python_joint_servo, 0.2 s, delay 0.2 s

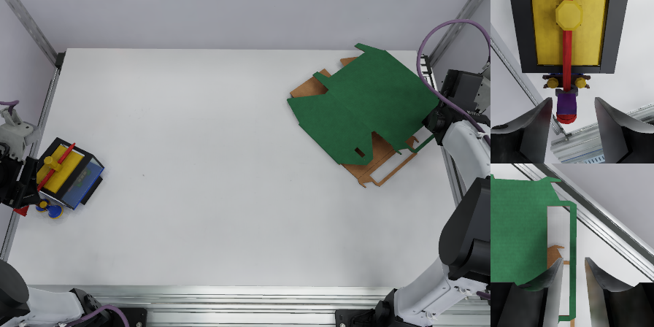R joints -15 107 78 -18 25 25, 441 -485 123, 47 -57 -67, -77 -64 1, 26. L joints 37 91 76 -65 21 59, 254 468 139, 33 -19 -92, -41 -91 4, 44. Camera 1 -7 860, 42 0 -91, 1 -100 0
right.servo_j([-0.263, 1.872, 1.354, -0.316, 0.445, 0.437])
right.gripper.move(0.026)
left.servo_j([0.648, 1.587, 1.329, -1.139, 0.358, 1.031])
left.gripper.move(0.044)

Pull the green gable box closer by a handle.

right.gripper.move(0.027)
left.servo_j([0.646, 1.588, 1.340, -1.133, 0.356, 1.036])
